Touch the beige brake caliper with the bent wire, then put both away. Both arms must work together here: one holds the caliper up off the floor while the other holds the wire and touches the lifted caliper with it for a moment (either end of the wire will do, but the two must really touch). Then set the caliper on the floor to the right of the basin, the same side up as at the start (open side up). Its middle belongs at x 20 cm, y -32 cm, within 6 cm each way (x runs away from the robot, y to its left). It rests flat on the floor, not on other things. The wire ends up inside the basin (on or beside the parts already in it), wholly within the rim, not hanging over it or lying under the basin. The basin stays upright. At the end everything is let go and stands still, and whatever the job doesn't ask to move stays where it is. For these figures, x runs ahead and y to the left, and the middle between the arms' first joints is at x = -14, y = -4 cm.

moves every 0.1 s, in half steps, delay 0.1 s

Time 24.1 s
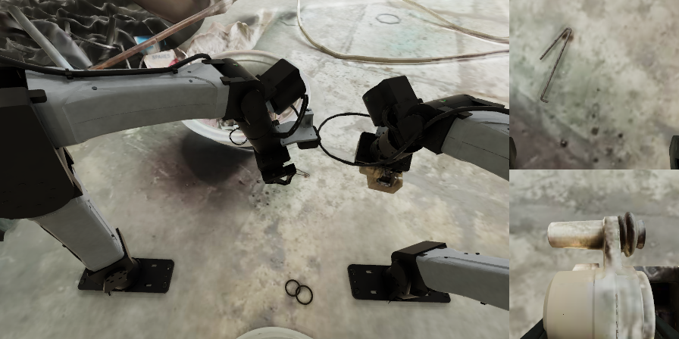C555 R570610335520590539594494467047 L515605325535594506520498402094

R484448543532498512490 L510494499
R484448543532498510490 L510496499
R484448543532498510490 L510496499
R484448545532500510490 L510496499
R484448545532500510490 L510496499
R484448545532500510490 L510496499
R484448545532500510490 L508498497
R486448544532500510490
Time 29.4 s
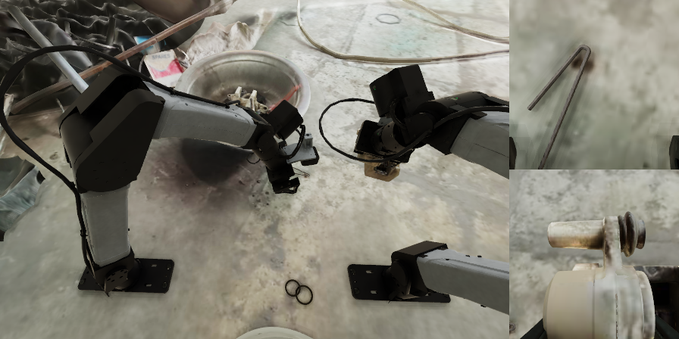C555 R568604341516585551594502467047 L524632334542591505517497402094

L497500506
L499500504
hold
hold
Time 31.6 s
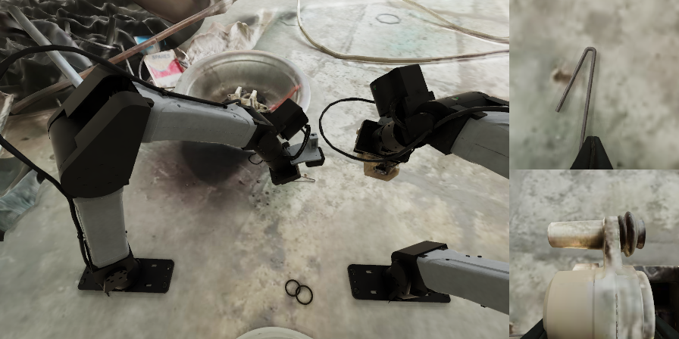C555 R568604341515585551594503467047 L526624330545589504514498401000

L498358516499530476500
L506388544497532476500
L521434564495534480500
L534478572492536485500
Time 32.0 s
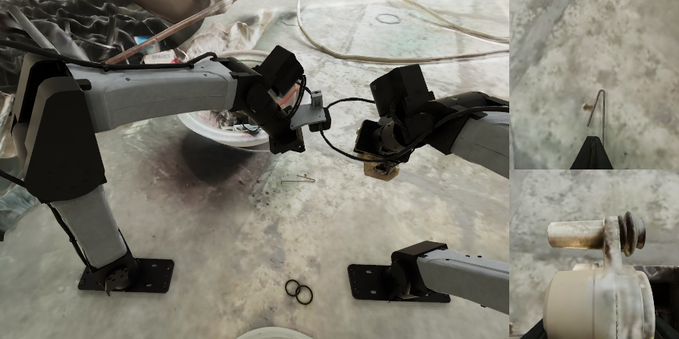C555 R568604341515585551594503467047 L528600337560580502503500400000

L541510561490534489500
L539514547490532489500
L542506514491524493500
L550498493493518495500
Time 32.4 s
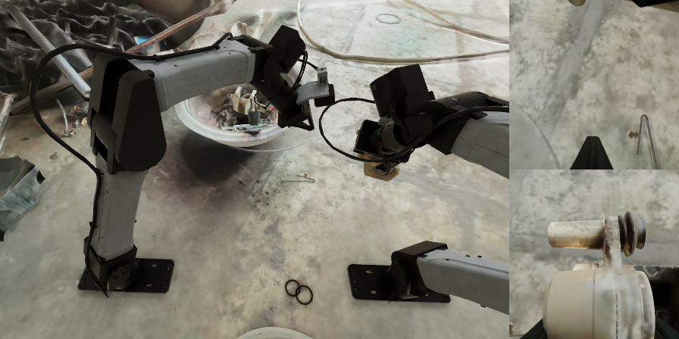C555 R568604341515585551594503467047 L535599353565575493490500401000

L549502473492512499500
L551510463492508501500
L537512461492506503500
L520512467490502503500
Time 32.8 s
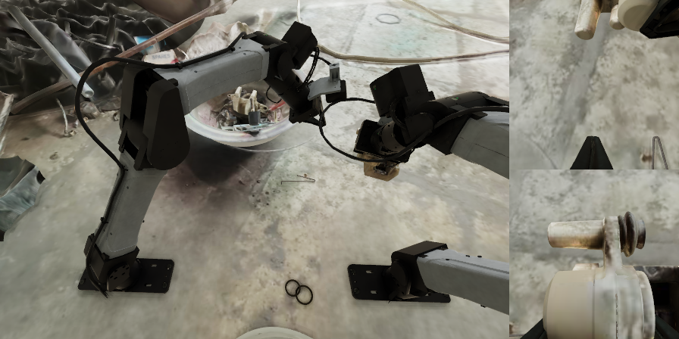C555 R568604341515585551594503467047 L542599353567574490484501401000

L505508481492500503500
L499504490492498503500
L499504490492498503500
L499504490492498503500
L499506490494498503500
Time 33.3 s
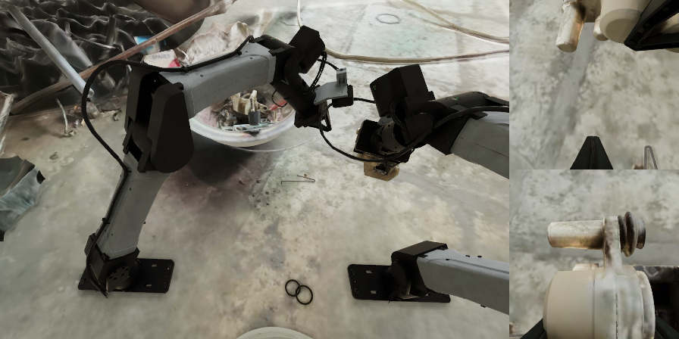C555 R568604341515585551594503467047 L544599351567574488482500402000

L499506490494498503500
L499506490492498503500
L499506490492498503500
L499506490494498503500
L499506490494498503500
L499506490494498503500
L492508483493496505514
L486510474493494505507
L474512457495490509511
L464494444499486508506
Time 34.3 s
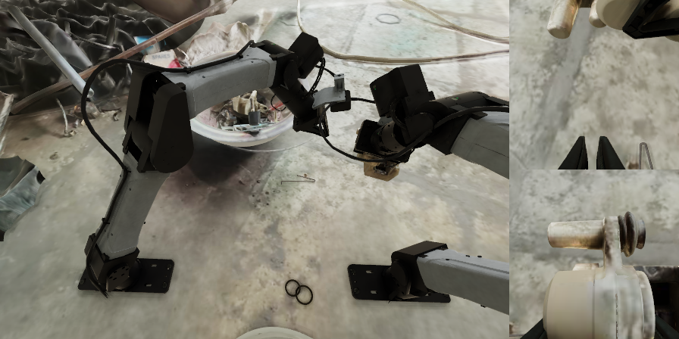C555 R568604341515585551594503467047 L543604349564575486484495401009

L457474437507480507521
L459466433511476505515
L453494438512470511522
L448524447510464515515
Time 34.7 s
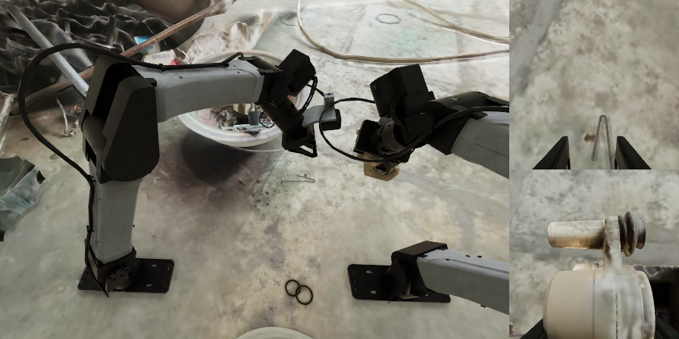C555 R568604341515585551594503467047 L535607337559580488492491401033

L449564469509456521508
L452586488509452523500
L469576512511458519500
L479560525512464513500
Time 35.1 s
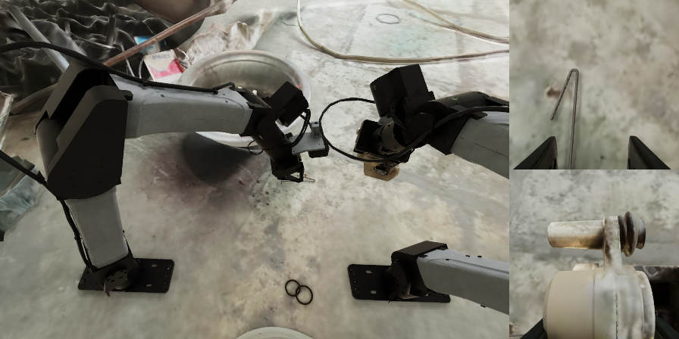C555 R568604341515585551594503467047 L526620329548587497510491401044

L492538531513476504500
L493544525508484503500
L493550519505490503500
L492552515503494504500
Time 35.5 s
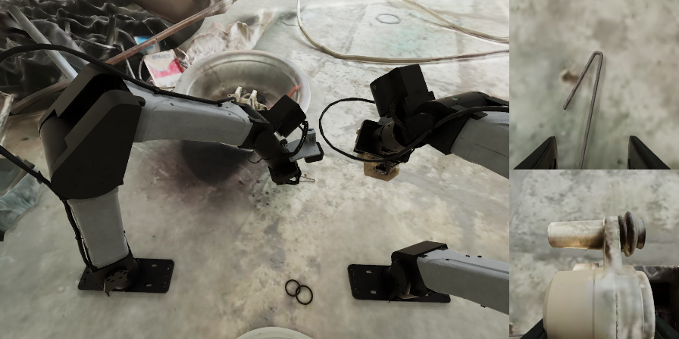C555 R568604341515585551594503467047 L526626332546588506520496402044

L491536511503494504500
L491520509504494501500
L491510507504496501500
L491508505
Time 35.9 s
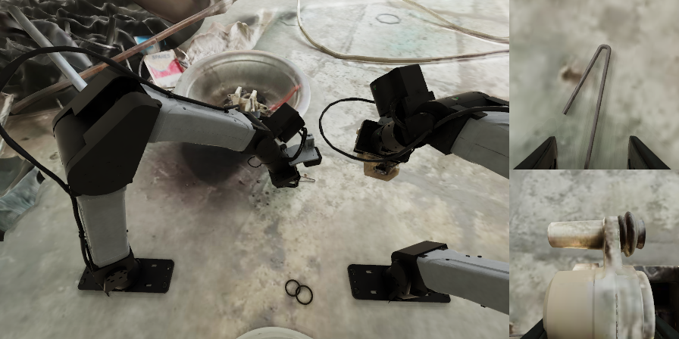C555 R568604341515585551594503467047 L526631332546588506520496402044

L491508505503496504500
L488508504503496504500
L488508504503496504500
L488508504503496504500
L488508504501496504500
L488508504501496504500
L490508503
L490508501
L490508501
L488516502
L486524502
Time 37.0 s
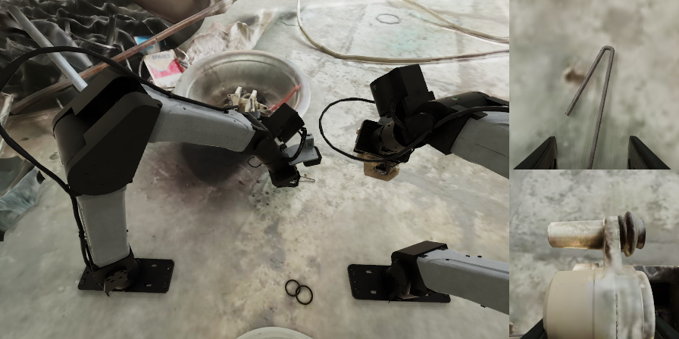C555 R568604341515585551594503467047 L526631333547588507521497402044

L486530502
L486534504
L488528504503498504460
L492518503503498504460
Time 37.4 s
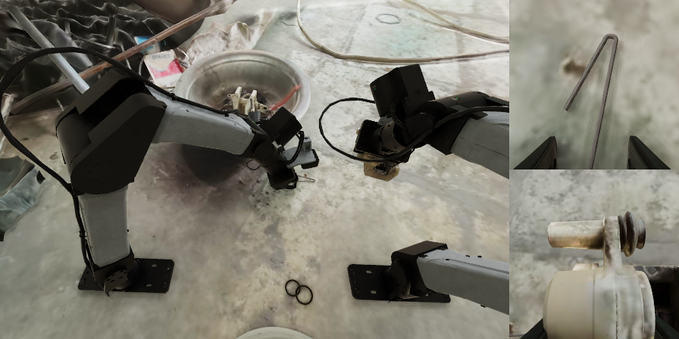C555 R568604341515585551594503467047 L525633333547588507521497402033

L490518499501498504479
L488518498499498506481
L490518497499498506481
L490518497499498506481
L490518497
L490518497
L491494493
L494470489
L498442482499500504490
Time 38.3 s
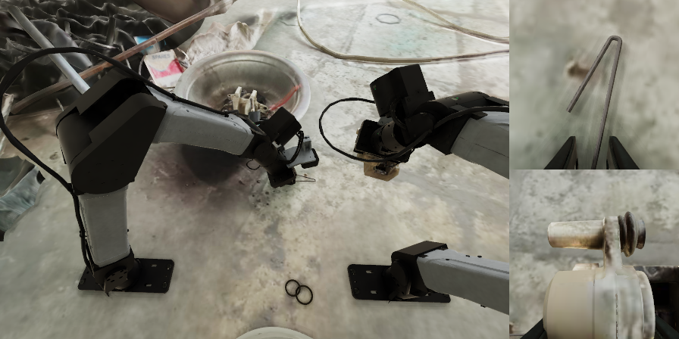C555 R568604341515585551594503467047 L525633334547588508522497402020

L501414478500502500490
L504368473501514490490
L510328470503524479490
L521322489504534473490
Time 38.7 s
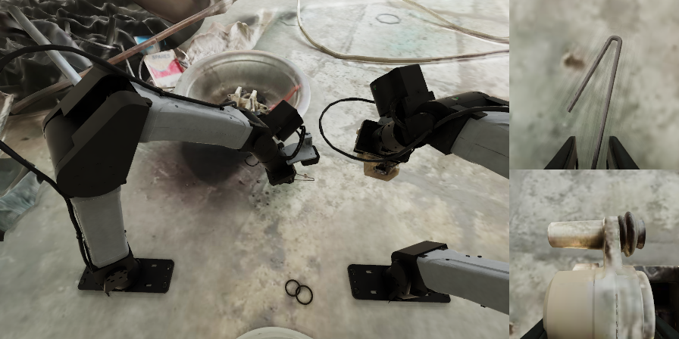C555 R568604341515585551594503467047 L524626332545589506521496402020

L525338505504540471490
L532386544501540476490
L534426570497540480490
L541466577496538484490
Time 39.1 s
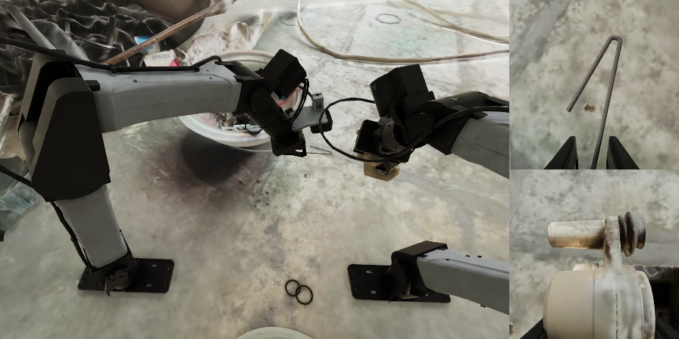C555 R568604341515585551594503467047 L529602338558581503506499400020

L539488565494536489490
L543492531495532491490
L551484505494526489490
L554484479495520491490
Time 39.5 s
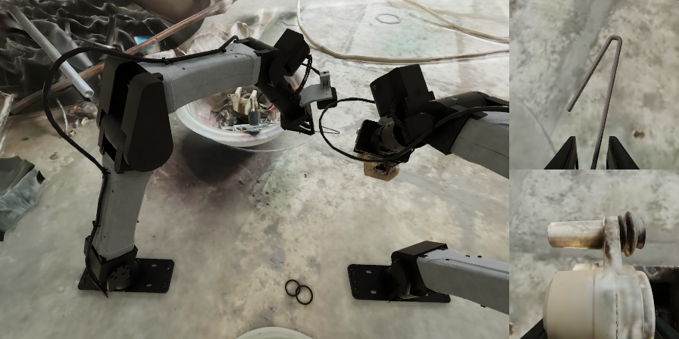C555 R568604341515585551594503467047 L536603353562579495494499400020

L556488466495514493490
L541488464495512495490
L530486468495510497490
L515480480497506496490
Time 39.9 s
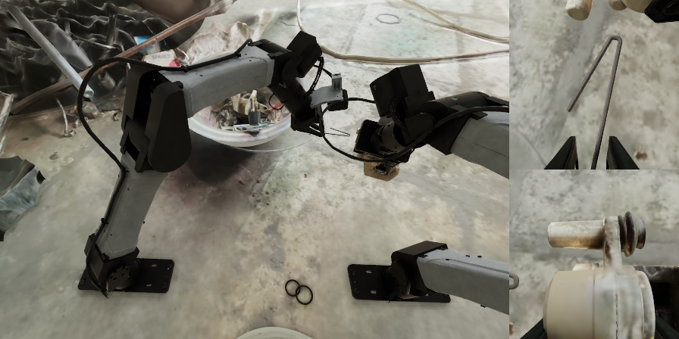C555 R568604341515585551594503467047 L542604352562578491489498401020

L508478487497504494490
L505480489497502494490
L507480489497502494490
L507480489497502494490
L505480489497502494490
L505480489497504494490
L507480489497504494490
L507480489497504494490
L507480489497504494490
L507480489497504494490
L507480489497504494490
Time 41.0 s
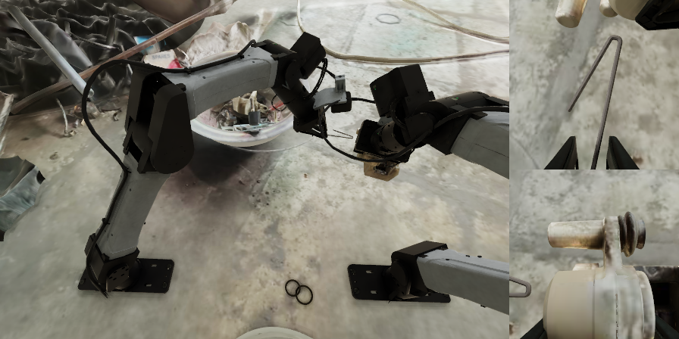C555 R568604341515585551594503467047 L543603351562578491488498401020

L505482491
L505484491
L503488494
L501490496
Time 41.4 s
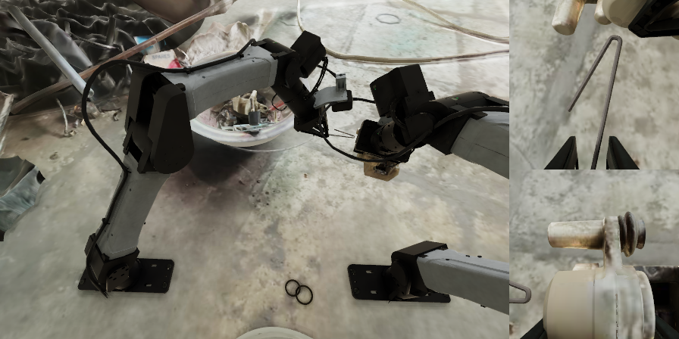C555 R568604341515585551594503467047 L544602350563577489487497401020

L501490496
L501490496
L501490496
L502490498
L502490498
L502490498
L502490498
L502490498
L502492498
L502494498
L502494498
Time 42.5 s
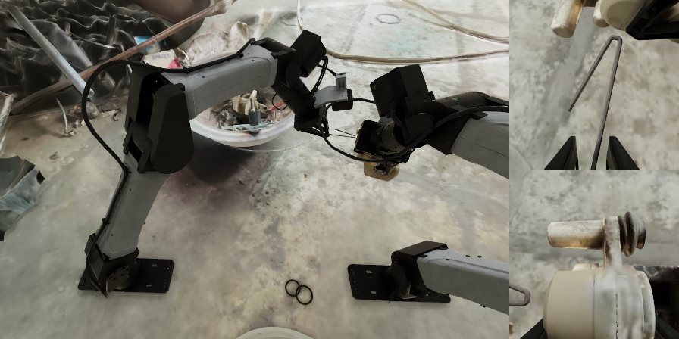C555 R568604341515585551594503467047 L544602350563576489487496401020

L500494498
L500496498
L500496498
L500496498
L500496498
L500496498
L502496498
L500496498
L500496498
L508488497
L517480494
L524480495
L529496490
L521520489495498507490
L515532492493496509490
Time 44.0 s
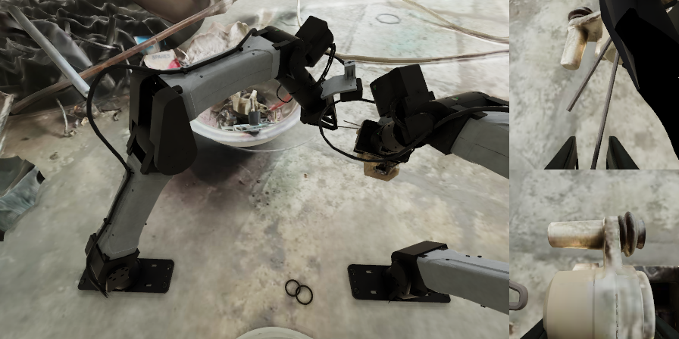C555 R568604341515585551594503467047 L547595349566574490485500401020

L506530497495496509490
L500524502497496506490
L493526505499496506490
L487526506499496506490
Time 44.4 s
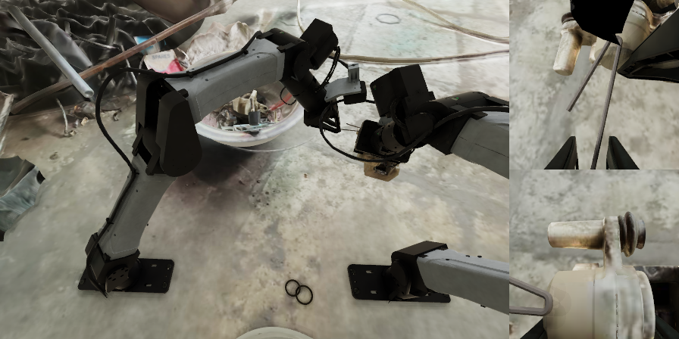C555 R568604341515585551594503467047 L549596348566574489486498401020

L487526506499496508490
R499498504 L487524506499496508490
R499496506 L487520506501496508490
R499496506 L487520506501496510490
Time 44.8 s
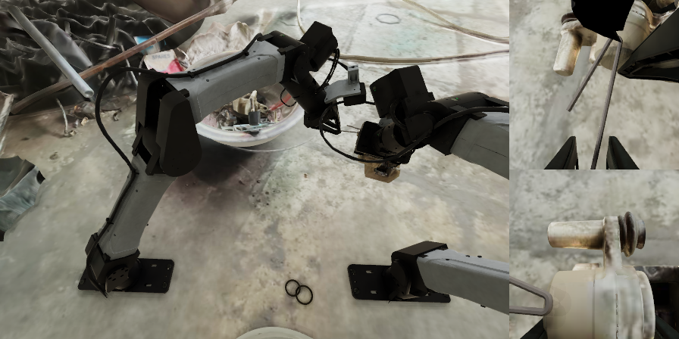C555 R568605340516585550594502467047 L549597348566574488485497401020

R499496506 L487520506501496510490
R497496506 L487520506501496508490
R497496506 L487520506501496508490
R497496506 L487520506501496510490
R499496506 L487520506501496510490
R499496506 L487520506501496510490
R499496506 L487520506501496510490
R497496506 L486520504501496510490
R497496506 L486520504501496508490
R497496506 L488518504499496508490
R499496506 L488518504499496508490
R499496506 L471498510499496508490
R499496506 L456476516499496508490
R497496506 L430454532505492507490
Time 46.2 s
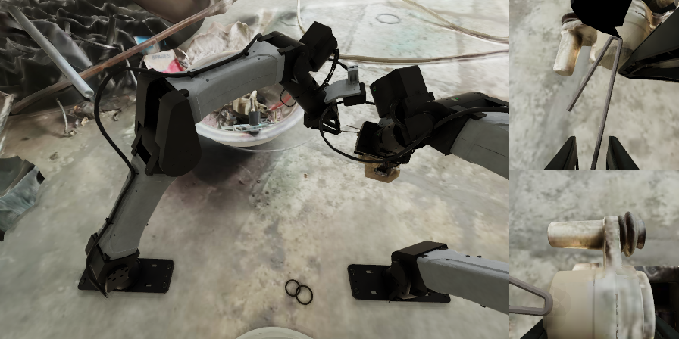C555 R568604340515585550594502467047 L548597348566574488485497401020

R499496504 L410436547511488505490
L390424564520482501490
R503504494 L377414571530478498490
R501514508492502497490 L369418576536474497490
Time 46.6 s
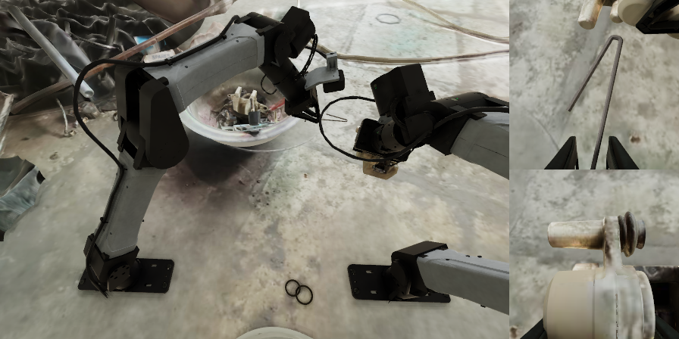C555 R567603342514584553594505467047 L534592356562578494494498400020

R501522522489502495490 L370428582540474495490
R499536540483504496490 L373444586538478501490
R499540555483504496490 L371454586533484508490
R497536555486504498490 L368466581528490514490
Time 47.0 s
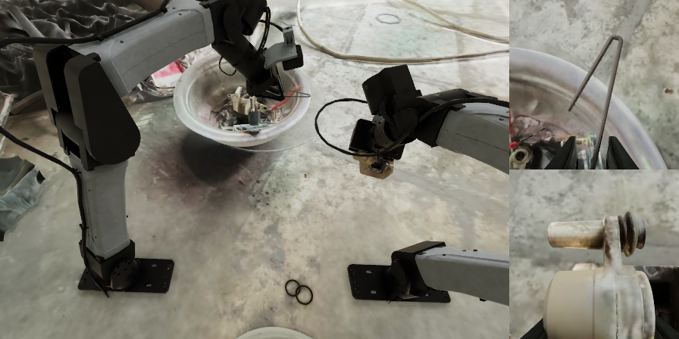C555 R567608346517586547594501465047 L512584367560579513508511401020

R496534547488502500490 L360476570523496521490
R496532531492500499490 L357482560520498526490
R499534522492500499490 L358496554518500528490
R500536514494500499490 L378532541508502529490
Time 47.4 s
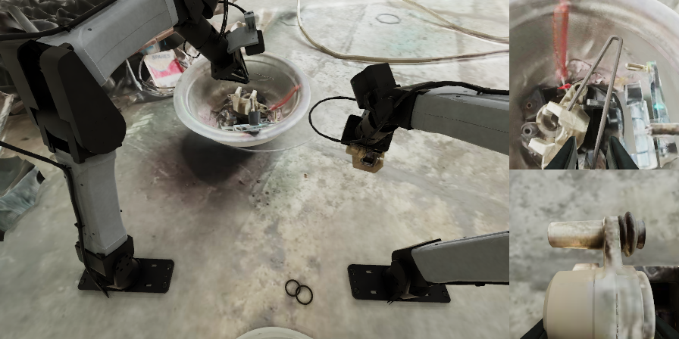C555 R567614354518588544593499463047 L490582379551582525513522403020

R502540512494500499490 L400562534498502529490
R501542508492498499490 L435584525488504528490
R502550502492498499490 L459598522479504527490
R505546491490498497490 L474602516475504524490
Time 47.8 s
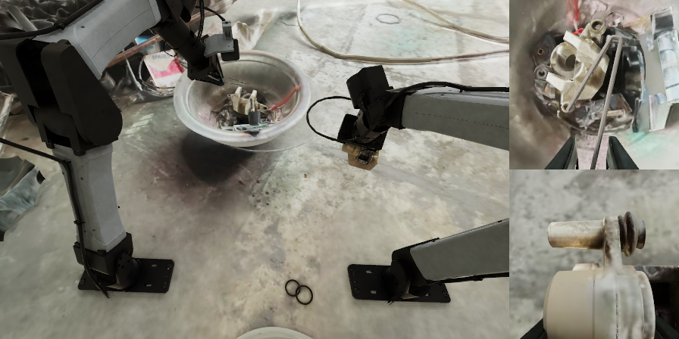C555 R566617358518587546593501463047 L475590384539589524511521403020

R506538483488498498490 L481598509475502522490
R506526483488498498490 L484584502478500517490
R506522483488498498490 L488570500482500513490
R505524481488498498490 L492558501485500510490
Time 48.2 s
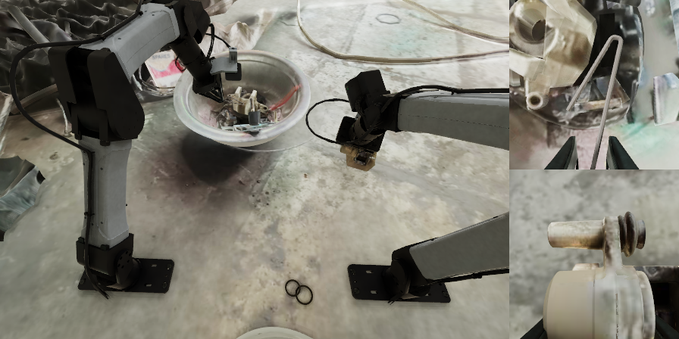C555 R566619359517587546593501463047 L473605386530595511509509401020

R503524481488498498490 L496554503487502508490
R505524481488498498490 L498538502491502505490
R505524479486498498490 L498524500494502503490
R505524479485498496490 L500510498
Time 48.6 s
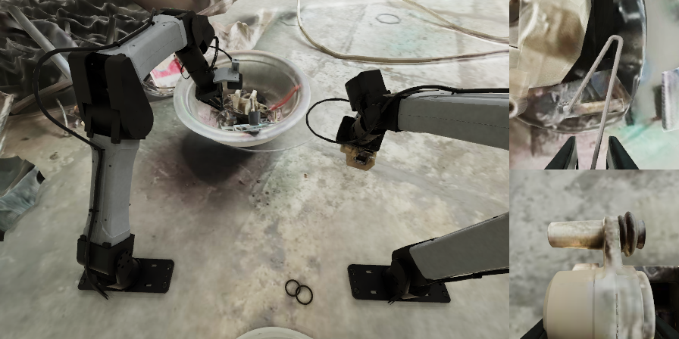C555 R566619359517587547593502463047 L472612386526596506509503400020

R505524479485498496490 L500504500
R505524479485498496490
R505524479485498496490
R505524479485498496490
R505524479485498496490
R505520479488498498490
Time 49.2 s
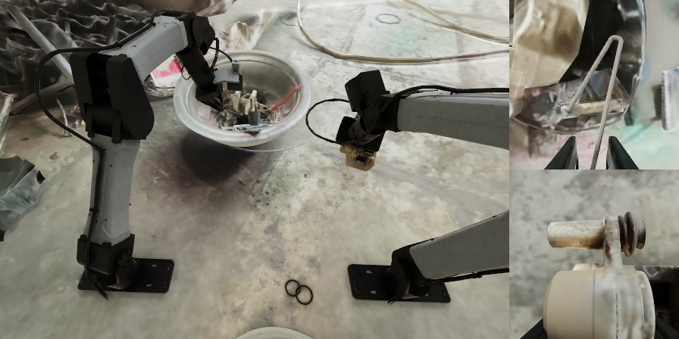C555 R566620359518587545593501463047 L472612386526596505509503400020

R503514481490498497490
R504510485494498499490
R502508488
R502508488
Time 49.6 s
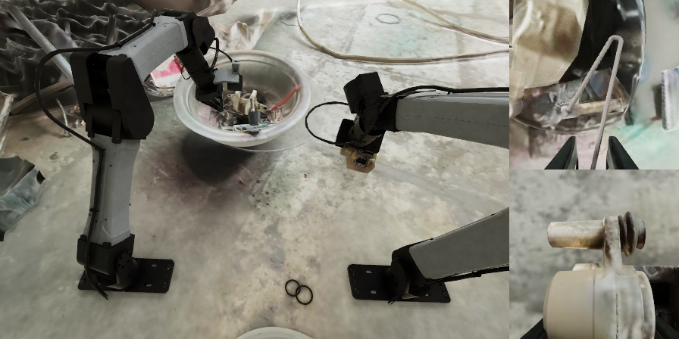C555 R566621358518588544593499464047 L472612386526596505508503400020

R502508488
R502508488
R502508488
R502508488
R503506490
R503502494
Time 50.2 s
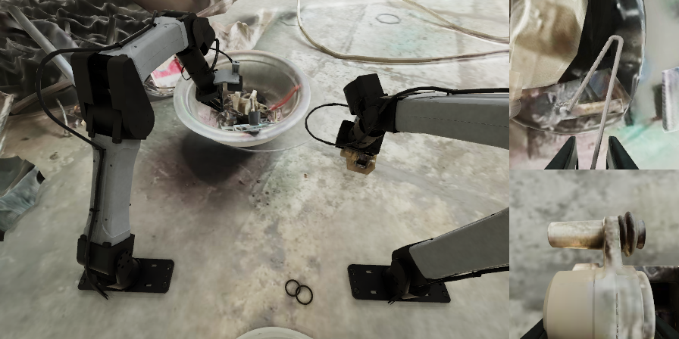C555 R567622357518589543593499464047 L472613386526596505508503400020

R501500496
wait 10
R500506502 L502510500
R500516502 L506520501
R500524502 L508528501
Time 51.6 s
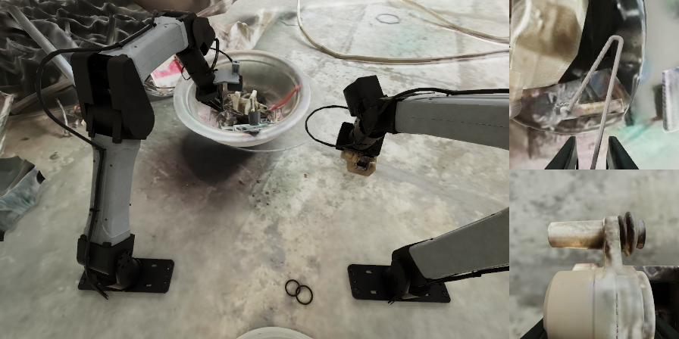C555 R567623356518589541593498464047 L472613386526596505508503400020

R499526506 L508536499
R498522512 L506532501
R498524512 L508526503
R497524510 L508516503
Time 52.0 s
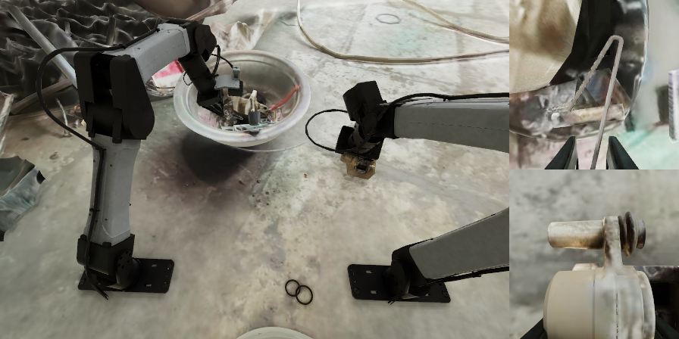C555 R567625355518589542593498464047 L472617386526597504508502400020

R499522508 L506512501
R499522506496500501516 L504508499500498500514
R499522504496500501516 L504508497500498500514
R499522504496500501514 L504508497500498500512
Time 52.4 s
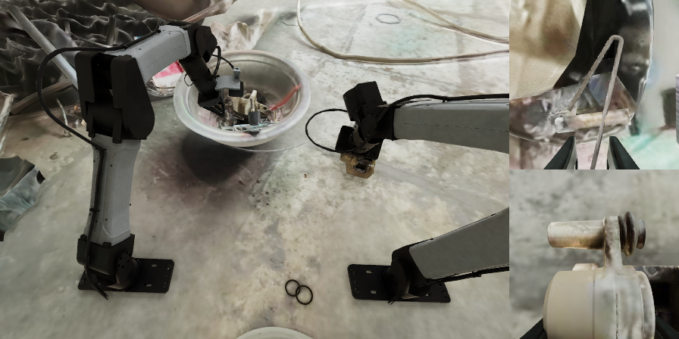C555 R567625356518588544593499464054 L472618387526596505508503400026

R499526496492500499500 L503508495
R501530490490500499500 L504506497
R500530488488500498500 L504504497
R499512476488500498500 L503478495504498499500
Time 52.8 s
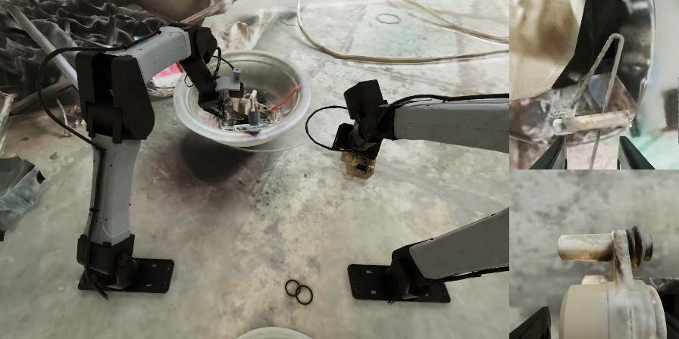C555 R567624358517587546593501464062 L472619387526596504508503400032

R495494466488500498500 L501454496508498497500
R491472453488500500510 L499424492512498496500
R487454447488500500510 L497396490517498494500
R481440438486502500519 L489362481523498493500
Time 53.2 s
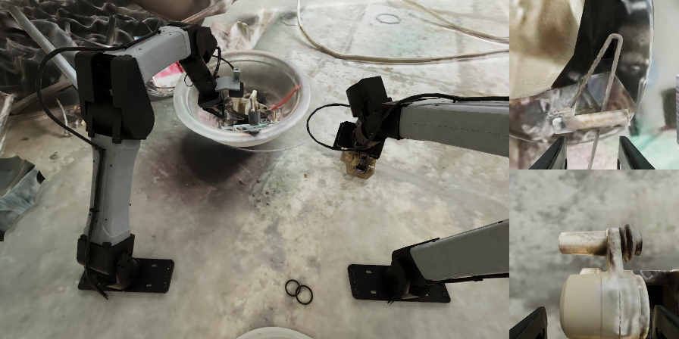C555 R566619356517586548593501464068 L472617386526596505508503400032

R482436428482502498514 L484342474527498490500
R486434427479504497511 L479342463527500490500
R492432430477504495500 L472354457523500491500
R500448441477506495500 L470388458515500492500
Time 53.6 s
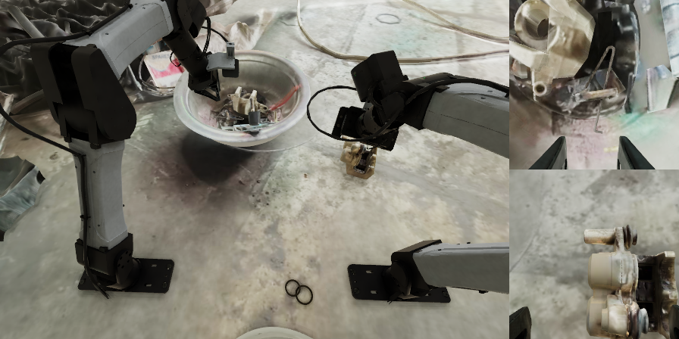C555 R562599350515584551594504466088 L470594382530594519508517402032

R503466449475506493500 L475414463511500494500
R506498457475506493500 L486446474507500495500
R505518465475504495500 L496460482505502495500
R504532471477502495500 L498468488505502495500
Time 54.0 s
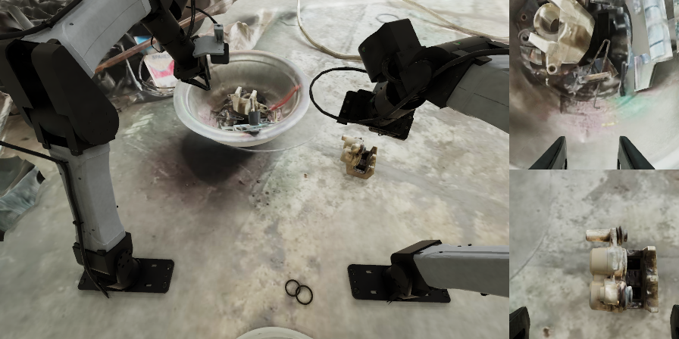C555 R562591348516585550593503465088 L467587379530593521509519402032

R501530478481502497500 L499470490505502495500
R500528482483502496500 L499470494507500493500
R500526484484502498500 L499470496507500493500
R500526484484502498500 L499470496507500493500
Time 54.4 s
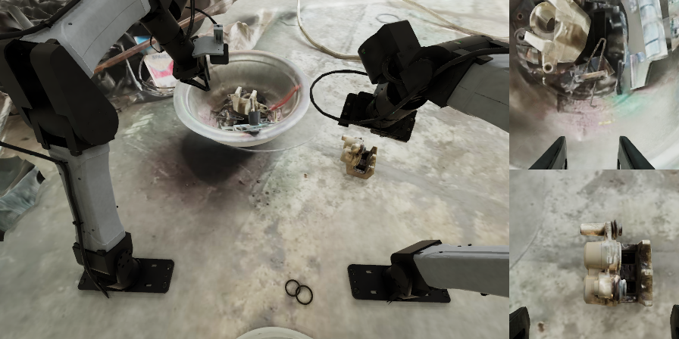C555 R562592346517586548593501464088 L467587378530593520509518402032

R498526484486502498500 L499470496507500493500
R498526486486502498500 L499470496507500493500
R498526486486502498500 L501470496507500493500
R498526486486502498500 L499472496507500495500
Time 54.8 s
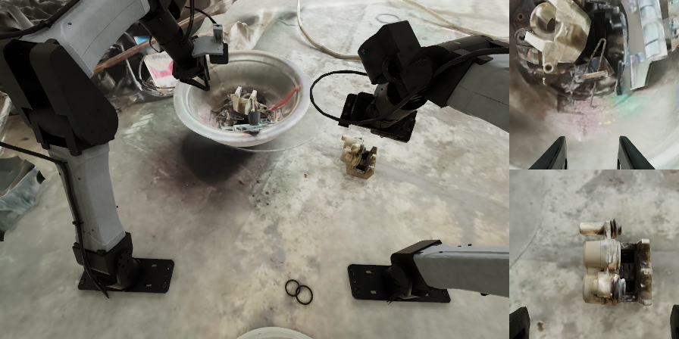C555 R562592346517586548593501464088 L467586378530593520509518402032

R498526486486502498500 L501476496508500497500
R498526486486502498500 L502484498
R498524488486502498500 L502490500
R497520490490500497500 L502494500
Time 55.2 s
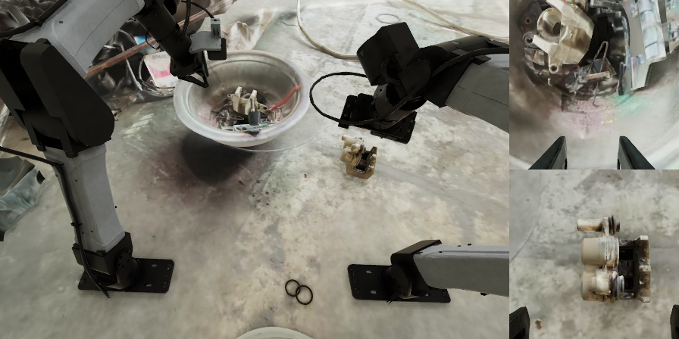C555 R563593345518587545593500464088 L467584378531592522509520403032

R497510494494500499500 L502494500
R497504496 L502494500
R499504496 L502494500
R500504498 L502494500
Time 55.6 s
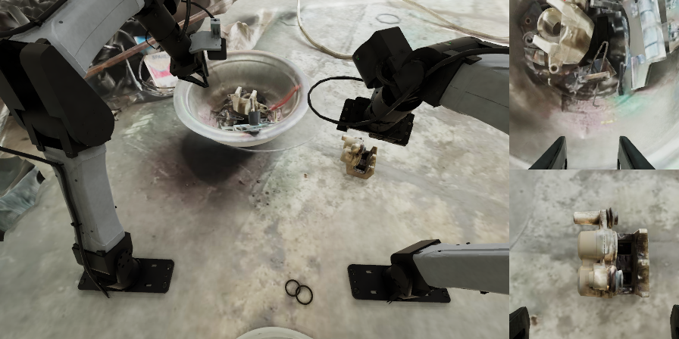C555 R562595345519588543593498464088 L467584378531592522509520403032

R500504498 L502494500
R500504498 L502496500
R500504498
R500504498
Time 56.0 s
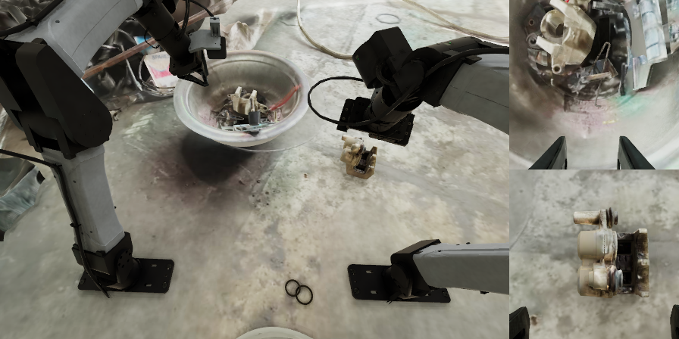C555 R562595345519588543593498463088 L467583378532592524509522403032

R500504498
R500504498
hold
hold
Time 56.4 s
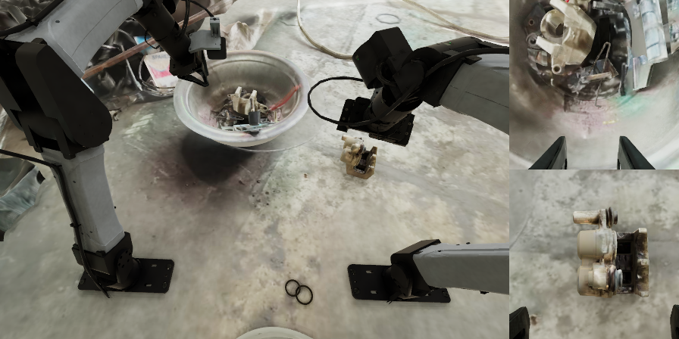C555 R562595344519589543593498463088 L467583378532592524509522403032

hold
hold
hold
hold
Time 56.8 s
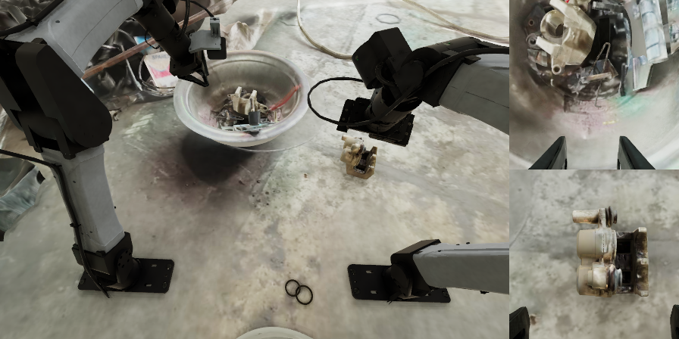C555 R562595344519589542593498463088 L467583378532592524509522403032

hold
hold
hold
hold
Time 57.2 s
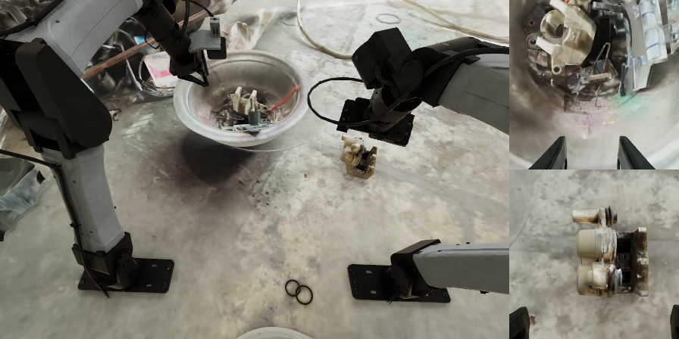C555 R562595344519589542593498463088 L467583378532592524509522403032

done
